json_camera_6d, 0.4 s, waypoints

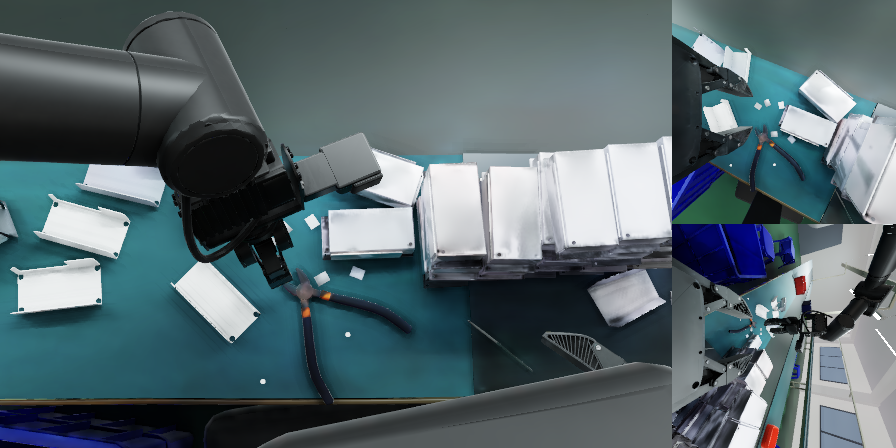R 178 132 652, -75 -53 39, 63 -76 18, 69. L -80 25 797, 0 22 97, 41 89 -21, 60. Camera 836, 0 -22 -97
{"right": {"position": [0.178, 0.132, 0.652], "rotation": [-0.198, -0.375, -0.906, 0.626, -0.759, 0.177], "gripper": 0.069}, "left": {"position": [-0.080, 0.025, 0.797], "rotation": [0.914, -0.397, 0.089, 0.407, 0.890, -0.206], "gripper": 0.060}}

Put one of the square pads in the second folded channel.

{"right": {"position": [0.215, 0.125, 0.643], "rotation": [-0.201, -0.376, -0.904, 0.625, -0.760, 0.177], "gripper": 0.070}, "left": {"position": [-0.056, 0.004, 0.804], "rotation": [0.961, -0.267, 0.066, 0.275, 0.937, -0.215], "gripper": 0.041}}
